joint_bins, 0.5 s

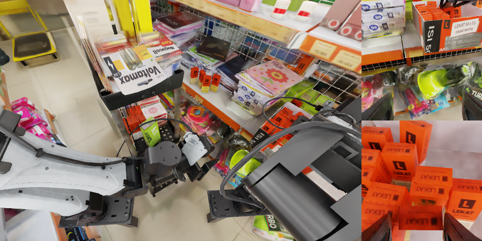R joints -58 64 37 -21 -14 -7, 197 -472 117, 54 -43 -72, -69 -72 -10, 47. L joints -76 76 18 43 -12 -3, 121 -119 130, 43 -87 -26, -90 -44 -1, 65. Camera -83 -7 546, 62 -6 -78, -5 -100 3

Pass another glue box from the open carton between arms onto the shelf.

122 128 127 132 130 120 122 128 128 128 128 128 128 172
